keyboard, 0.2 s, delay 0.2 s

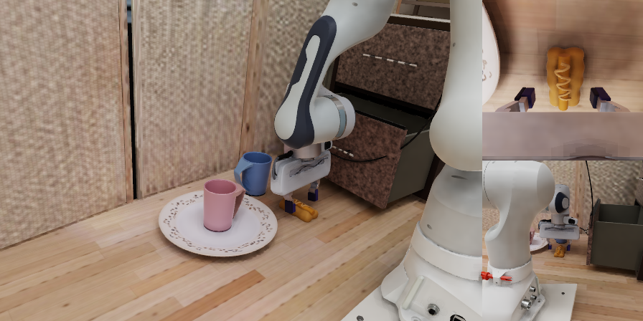R 194 469 832, 13 98 -14, 71 1 71, 79. Camera 505, 3 41 91, 100 -9 0

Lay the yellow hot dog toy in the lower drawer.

> s1
